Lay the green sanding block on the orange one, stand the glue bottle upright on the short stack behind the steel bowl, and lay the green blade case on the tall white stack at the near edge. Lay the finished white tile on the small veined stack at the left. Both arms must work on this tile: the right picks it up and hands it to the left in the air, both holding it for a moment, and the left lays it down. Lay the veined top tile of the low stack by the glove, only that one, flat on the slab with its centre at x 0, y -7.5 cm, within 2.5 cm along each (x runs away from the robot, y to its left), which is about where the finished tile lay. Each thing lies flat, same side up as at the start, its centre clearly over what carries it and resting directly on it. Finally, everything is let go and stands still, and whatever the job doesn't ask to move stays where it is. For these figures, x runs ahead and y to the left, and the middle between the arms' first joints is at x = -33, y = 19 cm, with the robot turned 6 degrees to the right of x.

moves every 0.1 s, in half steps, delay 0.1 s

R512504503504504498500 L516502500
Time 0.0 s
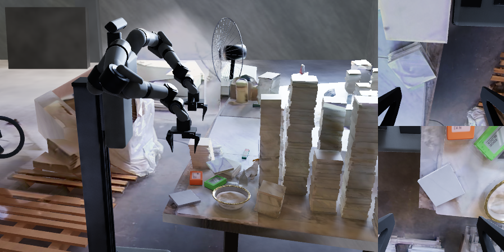C520 R496672646500600498599499489089e438584598 L506670741501600502400501507089e457582797

R522508504510510495500 L530502499
R549522509519522488500 L566506499496500496500
R566534515527530485500 L596508496493502495500
R574544519531532485494e520552500 L606516499495500494500e544526475
R573546523535532484494e519556504 L602524494496500496500e547532471
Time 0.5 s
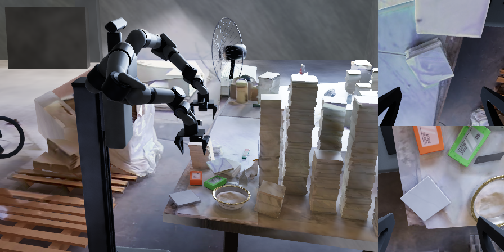C520 R508675647511599511595492471088e440591597 L521672743503600502400503505089e462585795

R581540522534534482494 L603530489493502495500
R585538522534536482500 L603534487493502493500
R577544524535534484495 L588560491494502497486
R575544525534534482500 L577576490494502501486
R579542524534536482495 L577580490494500499484
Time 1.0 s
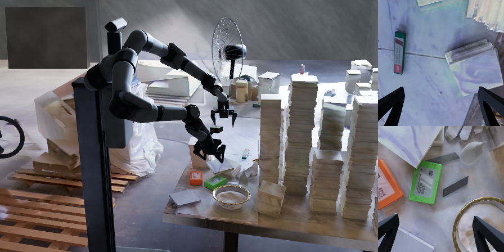C520 R530685652534589531580490441078e445608599 L547683744508600499400508505078e474597786

R579542524534536482500 L579580488494500497492
R571538523533530485500 L571572485496502496486
R563532522529526487500 L561564484496502498491
R544520514519520490500 L542542480494502499500
R527510509513514493500 L526524481
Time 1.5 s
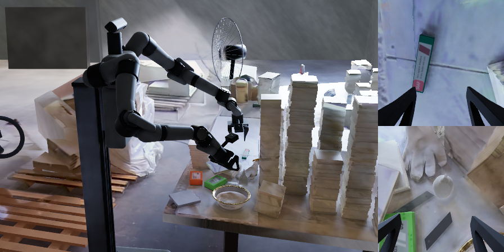C520 R548694656555573540561498421075e447626607 L565701745509599497401510504056e482612773

R512504503508506497500 L513508487
R506502495 L509500491
R502500496 L505498493
R504498496 L505496493
R504498496 L504496496
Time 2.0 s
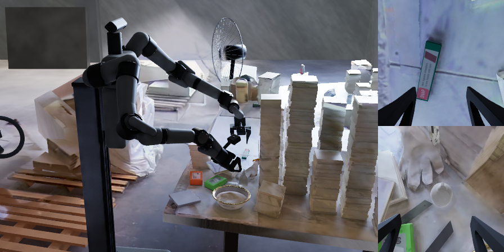C520 R551695658558571541558500419075e447630609 L567703744509599496401510504056e484614769

R502498496 L504496496
L502498498
hold
hold
hold
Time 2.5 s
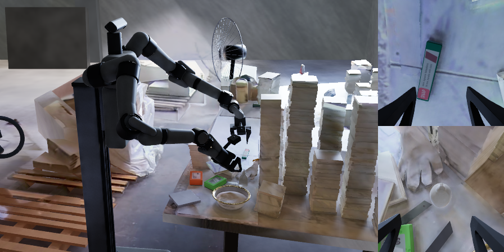C520 R551695657558570541558500418075e448630609 L567703744510599495401510504056e484614768

hold
R506508503 L506506495
R513520505 L508514495
R523542510 L515534488
R530552517 L518548484
R522536518 L508536483
R520526522 L504532479
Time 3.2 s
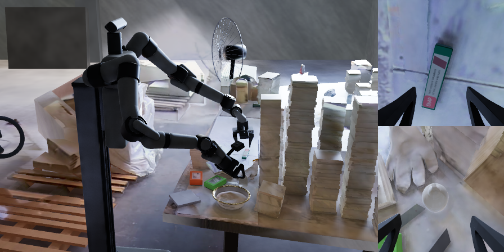C520 R555703658558571540556501417075e451634614 L570709743510599495401510504056e487617762

R524526520 L513528489
R520526516 L511526489
R518516514 L500524484
R521510512 L499520486
R519510510 L499514494
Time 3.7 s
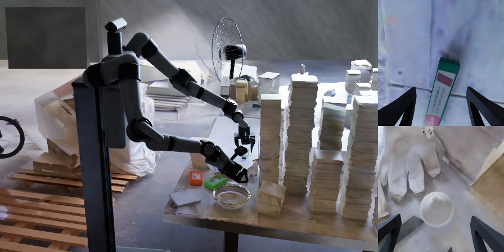C520 R559710662558570541557501418075e455637621 L573714741510599495401511504056e489620752

R513508511 L498514498
R511504509 L498512496
R511502507 L495512494
R510502503 L493514495
R508502503 L494514499
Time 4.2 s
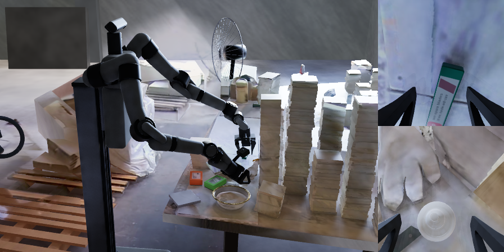C520 R562712663558570541557501418075e457638624 L573717741511599495401512504056e489622750

R506502503 L494516497
R506500503498498498460 L494512497
R506498501498498498460 L493510493
R504498500498500498471 L493510493500500502460
R504498500498500500492 L491510493500500502460
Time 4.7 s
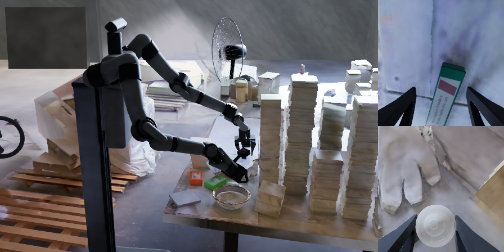C520 R562713664558570541557501418039e458639625 L573718741511599495401511504049e489624748

R500500500 L500500500
L500500500500500500518
L496502502500500500519
R500500498500500500514 L498502500500500502513
hold
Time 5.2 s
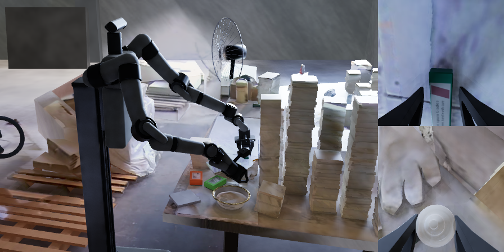C520 R562713664558570541557501418039e458639626 L574718741511599494401512504040e489624749

R500500498500500500496 L494504501
R500500498500500500488 L493504491
R500500500500500500493 L493502493
L496502496
hold
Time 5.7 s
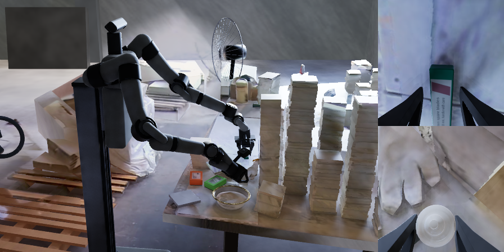C520 R563712664559570541557501418039e458639626 L573718741511599494401511504041e489625748

hold
hold
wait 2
L500500500500500500492
L500500500500500500492
hold
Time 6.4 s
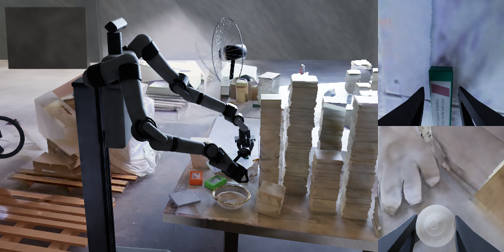C520 R563712664559570541557501418039e458639626 L573718741510599495401511504035e489625748

hold
hold
hold
L500500500500500500482
L500498500500500500482
L500500500500500500491
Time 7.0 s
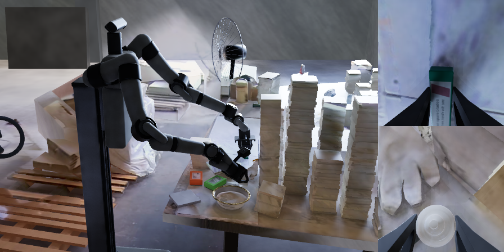C520 R563712664559570541557501418039e458639626 L573718741510599494401511504023e489625748

L500498502500500498492
L500500502502500498492
L503500506
L503500506
hold
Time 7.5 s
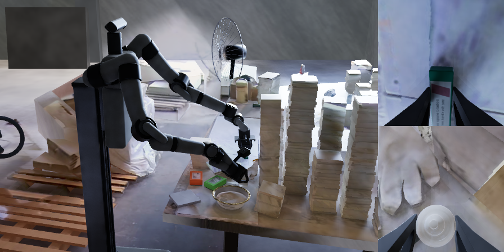C520 R563712664559570541557501418039e458639626 L573718741511599495401511505023e489624748

hold
hold
hold
hold
hold
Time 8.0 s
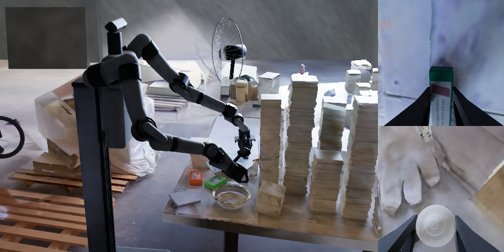C520 R563712664559570541557501418039e458638625 L573718740511599495401511504023e489624749

hold
R500488498500500500491 L498484502
R498474496500500500491 L494470503
R495444494500500500492 L491432515
R493424487500502500492 L499396526
R496410482498502500492 L491380509
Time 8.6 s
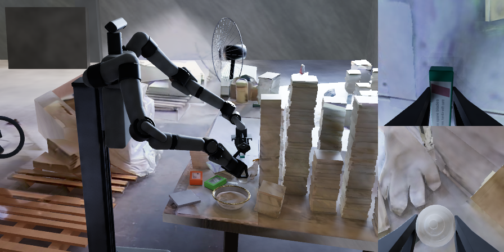C520 R562705664559569542557501418038e457637622 L568713739508600494400508505023e488617756

R494412481 L475386490
R501424466498506502490 L442412460
R509436455498512502490 L425426437
R520454438498518504490 L418430426
R523466433500520504490 L422426424
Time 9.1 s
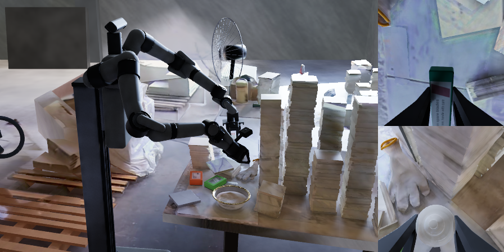C520 R563686656560571538552501415038e455629614 L554691729509599495401509504023e483602773

R532482418499526506490 L419436436
R536498402499532508490 L410452445
R540502401499534510490 L398476462
R544498417501530508490 L393488475
R545498427501526506490 L400500486500500502490
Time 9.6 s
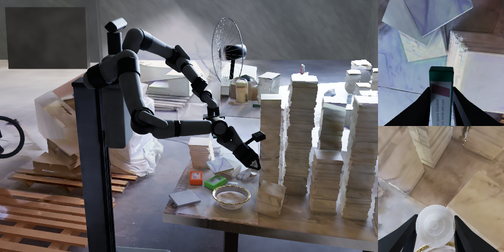C520 R572683632563575521529502404038e460626615 L530679714511599495401512504023e480596778

R543502429500524504490 L404512490
R535514452500516504490 L441528492
R533522472502506502490 L471538495
R531522493 L496536498
R526520497 L500528496
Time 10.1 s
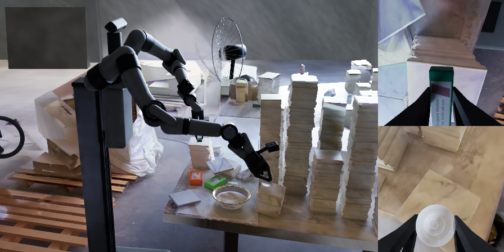C520 R580687616562578510513502401038e470621622 L513685713509599496401510503023e477601781

R519516506 L503516490
R513514511 L503510490
R507510509 L503504490
R505508508 L501502492
R503506506 L501500492
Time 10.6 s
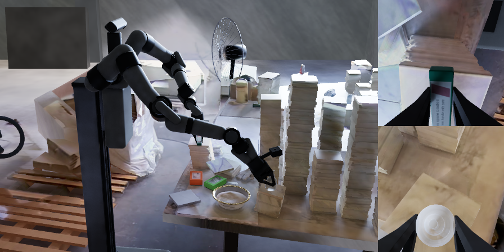C520 R583691615563577511514502401038e475619628 L513688713509599496400509503023e477603780

R501506506 L503500492
R499504506 L503500492
R499504506 L503498492
R498504504 L501498494
R498504504 L502498496
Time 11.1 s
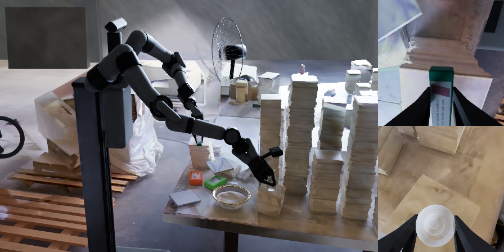C520 R583691615563577511514502401038e475619629 L513689713510599496401510503023e477603780

R498504504
R498502504
R498504502
R498504502
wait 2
R500502500500500500509 L500500500500500500506
hold
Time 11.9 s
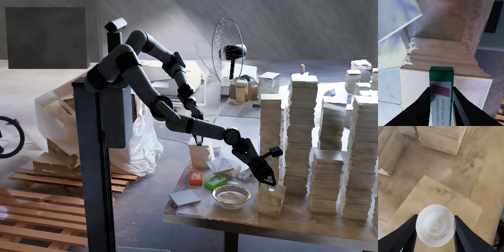C520 R584691616564576511514503401038e475619629 L513689712510599496401510504023e477603780

hold
hold
hold
R500500498500500500520 L500500500500500500514
R500500498500500500520 L500500500500500500512
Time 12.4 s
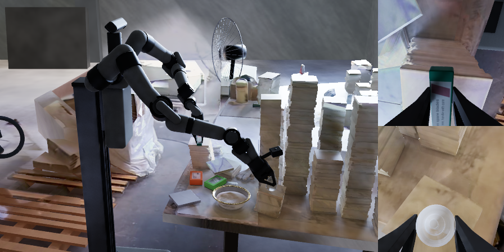C520 R584691616564576511514503401042e475619629 L513689712510599496401510504025e477603780

R500500500500500500513 L500500500500500500508
R502496502
R502494502
hold
R502496502
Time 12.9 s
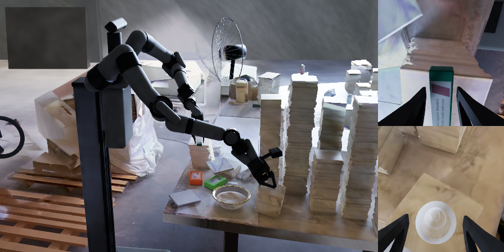C520 R583692616563577511514503401058e474619628 L513689712510599496401510504034e477603780

R490480499500500500512 L500494502500500500512
R478462496500502500512 L498486504500500500512
R456444482500502500506 L499468510500500500507
R435440474 L502450518
R404464486506498503500 L505442526
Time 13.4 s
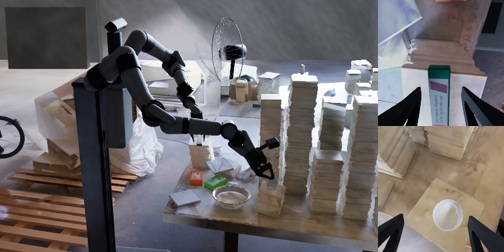C520 R579681618565575514515506401069e466621619 L513685712510599494401510505045e477601781

R386488502517496504500 L506440523
R362516508523496508500 L504448522
R354522511525494506500 L504456518
R353526521526492503500 L502468516
R354526525526494503500 L501478512e496468500
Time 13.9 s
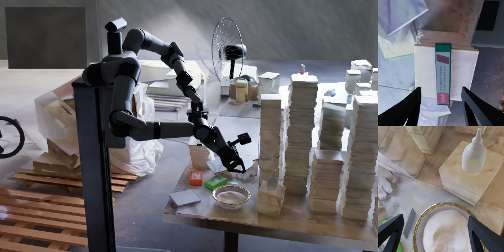C520 R550677623563570532520525405069e439623600 L513674716510599494401511505045e474592785

R358530525529498507500 L501488508e500474498
R362536524533500509500 L507492507
R368546522537506512496 L501498506
R357552537548512515500e351606557 L498500504
R342568546563522522491e336632589 L498500504
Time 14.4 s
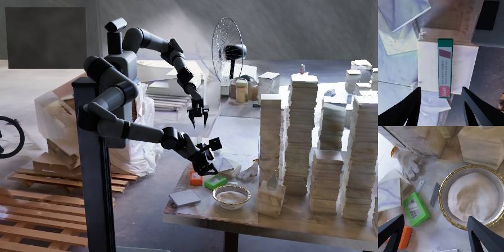C520 R524678625566559547519547414067e413617595 L514671716510599495401510504045e474589785

R356576527567534525494
R395550513560536518491
R416530503556538514494e412562603
R410538505556536516491e424568622 Le502488496
R410542501558540516494 Le502486496
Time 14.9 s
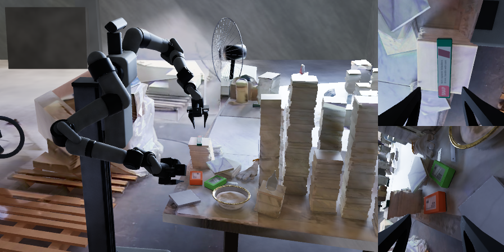C520 R493691631571543556489586449052e384640617 L513671717510599495401510504045e474588785

R428544501546532513494 L504498500
R448546501535524510500e488542596
R474548503519512504500e508532557
R494548501508506499500
R502532502
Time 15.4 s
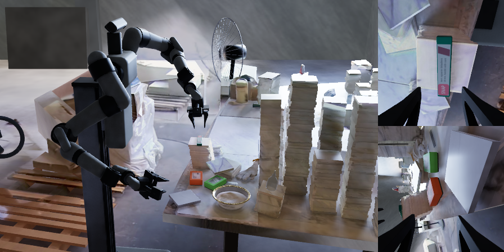C520 R479704632579533552472594482045e377651640 L513671717510599495401510504045e474587785

R502520498e516516516
R504508496e514516519
hold
hold
hold
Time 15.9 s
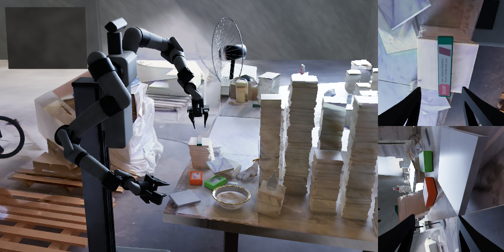C520 R479708633579532552473595483045e379654642 L514671717510599495401510504045e474587784

hold
hold
hold
hold
R500506500
R500512502
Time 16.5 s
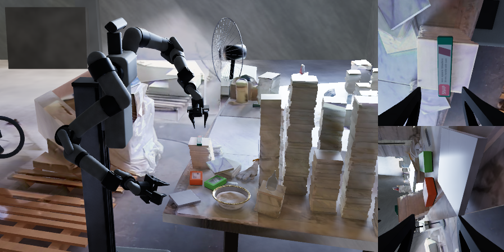C520 R479708633579532552473595483045e379654643 L514671717510599495401510504045e474587784

R502526504
R505536508e520516514
R511532507e524520520
R519520512
R524510518
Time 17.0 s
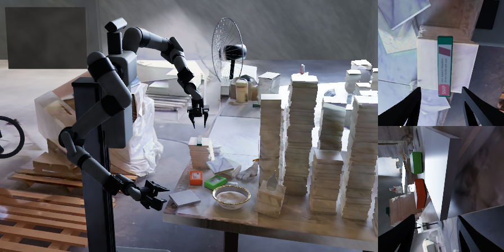C520 R480715633579533552472594482045e383656644 L514671717510599495401510504045e474587784

R524504518
R528502515
R530502515e523518524
R530502515e525518528
R528500517
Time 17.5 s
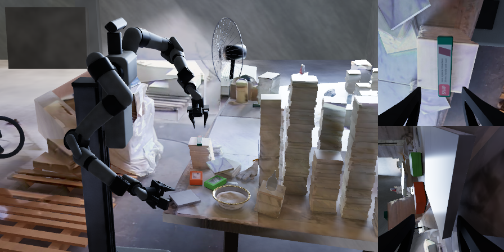C520 R486716637579532552473595483045e387659647 L514671717510599495401510504045e474587784

R520500514
R511500513
R505500506500500500460
R502500504500500500460
R505498506500500500471
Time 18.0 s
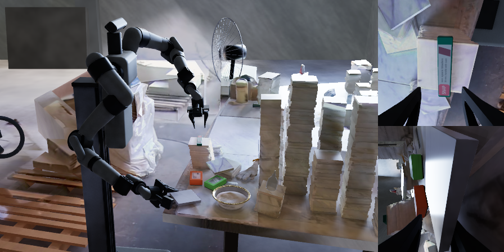C520 R489716639579531552473595483021e389661649 L514671717510599495401510504045e474587784

R502502504498500502487
R498508502498500504489
R496510502498500504489
R496510502498498504489
R496510502
R496510502
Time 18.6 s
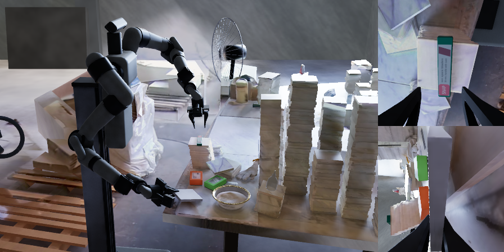C520 R490714639580530552475595484011e390661649 L514671717510599495401510504045e474587785

R494512503
R494512503
R494512503
R494510503
R494512503
R494510503
R494504503 L500498502496496502500
R494496501500500500490 L502498502490490505500
R492476499502500496490 L509494507475476513500
R488458499507500491490 L511496513466464520500
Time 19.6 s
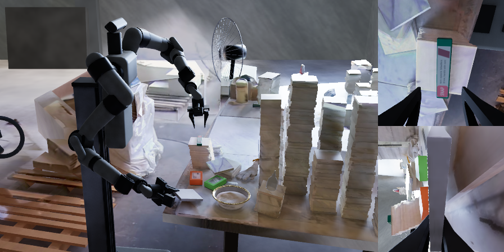C520 R490713639580530552475596484011e390661649 L514670716507599490400507498045e473587786

R492440501509496489490 L508502523462458524500
R505424508511492485491e503502506 L504504520460458526500
R528402519512484481491e521506490 L508504523460456524500
R541392524514478478491 L512502523460456524500
R550388535512470481491 L511502525460456524500
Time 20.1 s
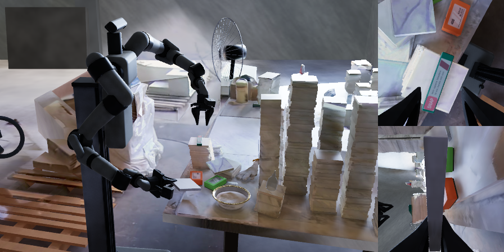C520 R489700641577520560483598491010e390661649 L517668718498589455408480466045e464591795

R550390539512468483491 L512500523462458524500
R554400553510470483491e540496440 L513500525462458524500
R555414567511472485491e529486427 L514498523460456524500
R550440579505474491491 L514500523460456524500
R555446589503476492491 L515500525462458524500
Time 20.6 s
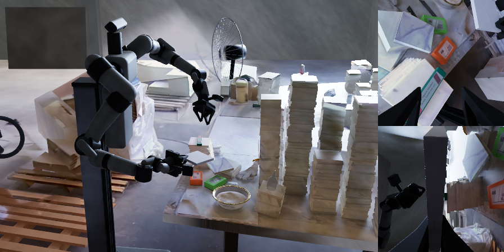C520 R500679655560507579494600496010e401661638 L520666720504566425433446449045e457591800

R559448605505478491491e552492458 L514498523460458524500
R561452604505482493491e558488458 L512496519458460524500
R557458605503480494491 L508498519458460524496
R559460605504480496491 L504500518458460526500
R558464591504486496491 L503504514458464526500
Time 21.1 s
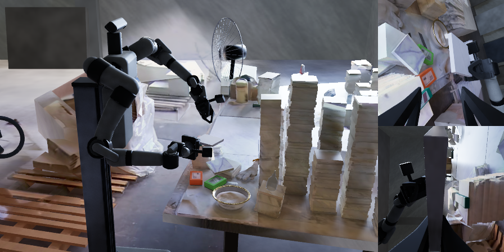C520 R513672682543503590497600498010e415660631 L525663724526537411466417456043e453592802

R552464579503488494491e575486488 L503504510458468524500
R538470554504492496491e556480478 L496510498460478524500
R525474532504494496491 L489514491460486524500
R517484506 L488514483462492520500
R508488501 L481516476466498518500
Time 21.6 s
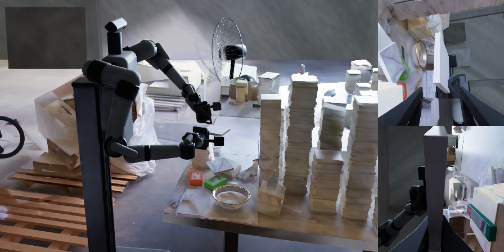C520 R522668697534503594498600498010e429658630 L526664725541513410492402483041e451596803

R503484506e502490484 L484514482475500513500
R504484504e502488482 L489508487483500508500
R502484500 L493500495490500505500
R504486500 L496500496
R504486500
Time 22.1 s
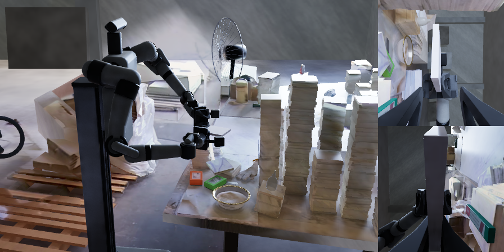C520 R522668698534503594498600498010e430657629 L524666722542502409500400497041e452603802

R502488500
R502492500
R500496502 L496500498
hold
hold
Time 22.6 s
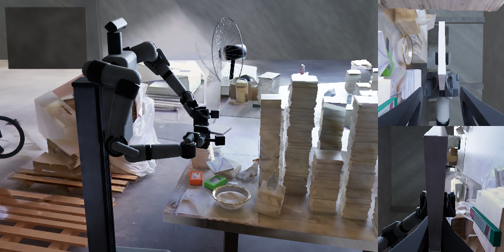C520 R522667698535501594499600500010e430656628 L524667722542502409501400498041e452603802

hold
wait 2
L503498492
L508498483
L515498470
L520500464
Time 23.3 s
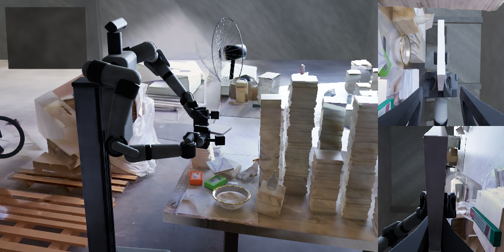C520 R522666698535501594499600500010e430656628 L524666720541501409502400500041e453604801

L522500462
L525496465
L523494471
L522494478
L517496490504498496477
